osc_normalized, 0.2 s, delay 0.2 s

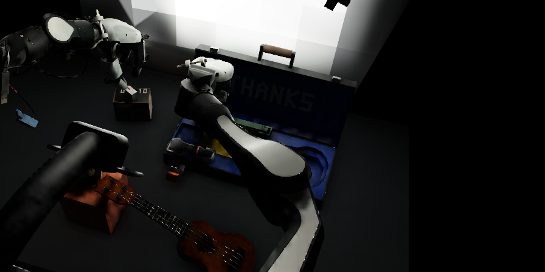R 603 66 85, 12 67 -73, 98 -19 -2, 16, tips -48 -92 64, -48 -49 69, -30 -74 2, -42 -74 -12, -52 -71 -29. L 594 220 128, -15 -34 -93, 97 -22 -7, 30, tips 10 -98 78, 11 -41 79, 18 -73 14, 36 -72 5, 55 -70 -2. Camera -148 -204 938, 60 20 -77, 31 -95 0

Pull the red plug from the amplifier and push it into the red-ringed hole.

[0.002, -0.003, -0.024, 0.002, -0.004, 0.000, 1.00, 0.000, 0.000, 0.000, 0.000, 0.000, 0.000, 0.000, 0.000, 0.000, 0.000, 0.000, 0.000, 0.000, 0.000, 0.000, 0.000, 0.000, 0.000, 0.000, 0.000, 0.000, 0.26, 0.000, 0.000, 0.000, 0.000, 0.000, 0.000, 0.000, 0.000, 0.000, 0.000, 0.000, 0.000, 0.000, 0.000, 0.000]
